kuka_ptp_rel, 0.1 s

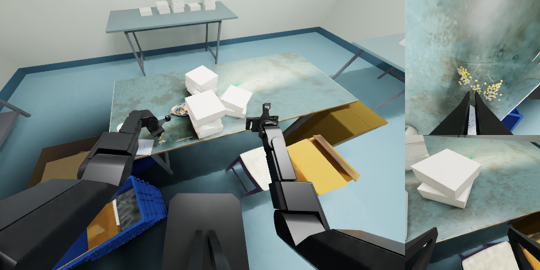R joints -6 8 0 -85 0 0 34, 612 -272 159, 85 -10 -52, -3 -99 13, 99. L joints 33 -15 -8 41 -5 -51 -62, 585 288 32, 1 1 -100, -75 -66 -1, 7. Torso joints 0. Base. Camera 217 23 672, 50 0 -87, 0 -100 0

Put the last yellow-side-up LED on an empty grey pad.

L: PTP_REL {A1 1.32, A2 0.00, A3 -1.40, A4 -1.61, A5 -1.03, A6 -0.97, A7 1.38}
L: GRIP(8.7)
